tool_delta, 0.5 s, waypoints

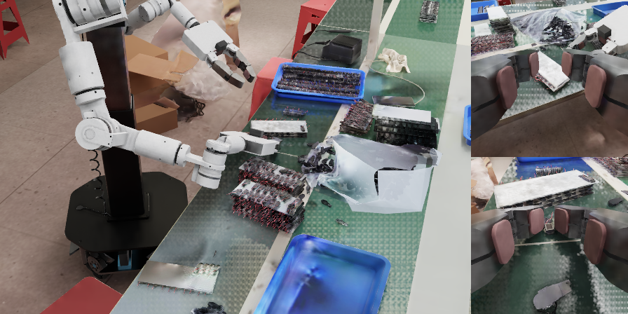R 123 1113 1741, 39 47 79, 89 3 -46, 20. L 40 960 1901, 67 46 -59, -67 4 -74, 47. Base. Camera 1131, 0 56 83, 100 0 0

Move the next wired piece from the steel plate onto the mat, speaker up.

R502501500500501500524 L500501501500500500499 B500500500
